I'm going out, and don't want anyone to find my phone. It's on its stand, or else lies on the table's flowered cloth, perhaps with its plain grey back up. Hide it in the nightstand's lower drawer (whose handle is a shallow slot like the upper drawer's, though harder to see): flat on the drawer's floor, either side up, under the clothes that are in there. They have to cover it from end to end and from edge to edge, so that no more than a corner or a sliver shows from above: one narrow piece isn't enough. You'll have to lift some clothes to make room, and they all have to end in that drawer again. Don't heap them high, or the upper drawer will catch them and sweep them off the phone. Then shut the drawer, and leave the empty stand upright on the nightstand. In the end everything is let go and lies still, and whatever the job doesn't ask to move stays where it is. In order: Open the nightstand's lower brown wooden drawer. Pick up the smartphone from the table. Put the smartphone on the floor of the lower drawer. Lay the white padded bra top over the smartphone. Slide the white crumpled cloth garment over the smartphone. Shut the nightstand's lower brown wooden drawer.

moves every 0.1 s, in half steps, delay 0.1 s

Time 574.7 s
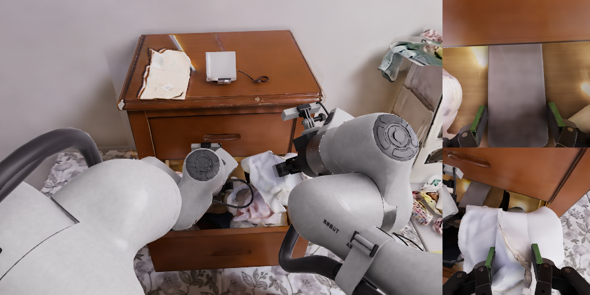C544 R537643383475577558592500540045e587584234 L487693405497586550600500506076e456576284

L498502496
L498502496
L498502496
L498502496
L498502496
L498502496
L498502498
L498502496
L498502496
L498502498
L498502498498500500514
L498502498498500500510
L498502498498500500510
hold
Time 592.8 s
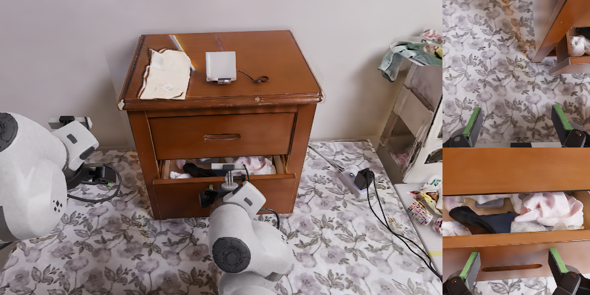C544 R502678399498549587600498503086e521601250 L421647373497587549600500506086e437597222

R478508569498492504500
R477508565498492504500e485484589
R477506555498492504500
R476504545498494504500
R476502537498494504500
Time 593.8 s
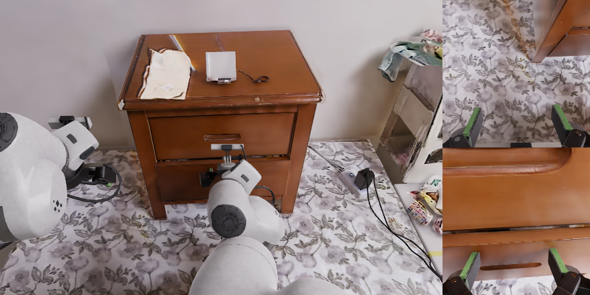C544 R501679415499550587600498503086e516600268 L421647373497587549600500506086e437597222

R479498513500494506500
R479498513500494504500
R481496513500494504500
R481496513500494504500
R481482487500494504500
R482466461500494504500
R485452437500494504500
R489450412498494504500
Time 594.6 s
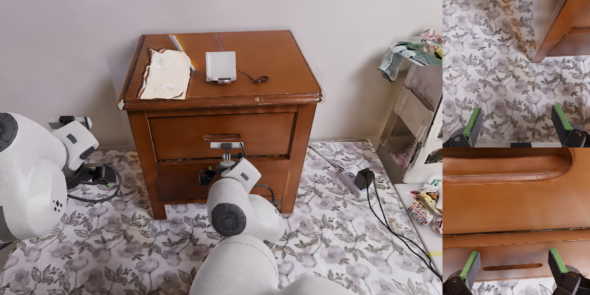C544 R500675414498549587600498504086e518599264 L421647373497587549600500506086e437597222

R495454400496494504500
R503458398496496504500
R504476426
R506492456
R507502482
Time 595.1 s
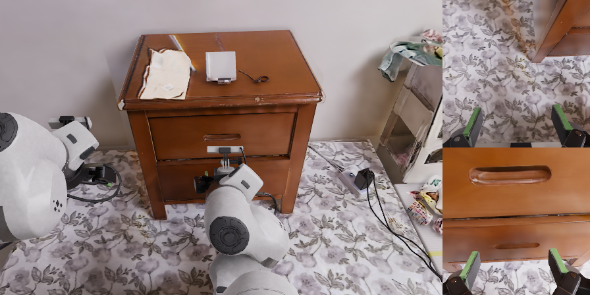C544 R499667399495550587600500505086e527596249 L421647373497587549600500506086e437597222

R508504496
R504502498
hold
hold
hold
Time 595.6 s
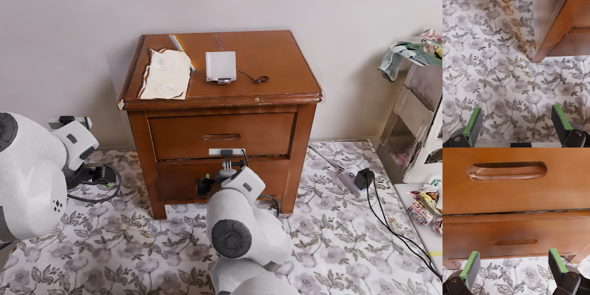C544 R500667398496550587600500505086e528595248 L421647373497587549600500506086e437597222

hold
hold
hold
hold
hold
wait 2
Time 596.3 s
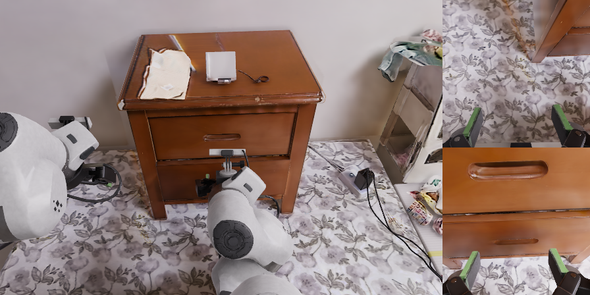C544 R500668398495550587600500506086e529595248 L421647373497587549600500506086e437597222

hold
hold
hold
hold
hold
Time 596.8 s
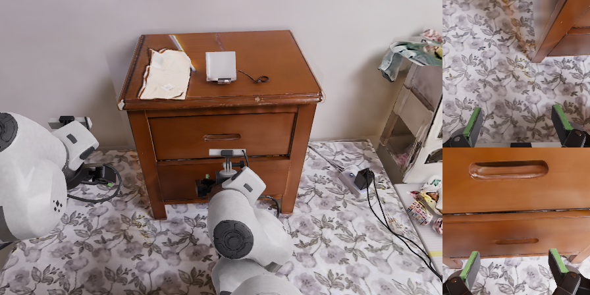C544 R500668398495550586600500506086e529595248 L421647373497587549600500506086e437597222

done
